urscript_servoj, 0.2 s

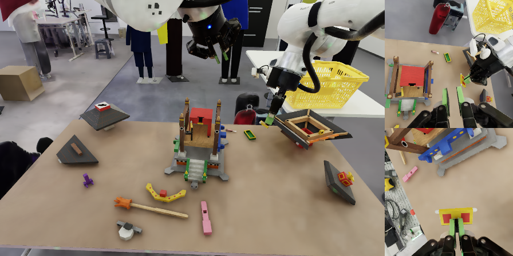R joints 18 10 -10 -102 23 93 -60, 508 -236 192, -35 30 -89, 82 -36 -44, 7. L joints -31 -12 -14 -113 11 141 -62, 467 -45 414, 57 -36 -74, 4 -89 46, 17. Camera -101 18 577, 82 1 -57, 3 -100 2
servoj([0.3087, 0.1757, -0.1791, -1.7759, 0.3932, 1.6275, -1.0427]) # right
rq_move(233) # right
servoj([-0.5465, -0.2156, -0.2471, -1.9653, 0.1888, 2.4694, -1.0840]) # left
rq_move(204) # left

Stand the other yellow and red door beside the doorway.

servoj([0.2891, 0.1587, -0.1873, -1.7592, 0.4546, 1.5710, -0.9859]) # right
rq_move(255) # right
servoj([-0.5081, -0.1787, -0.3587, -1.9424, 0.4355, 2.4981, -1.3307]) # left
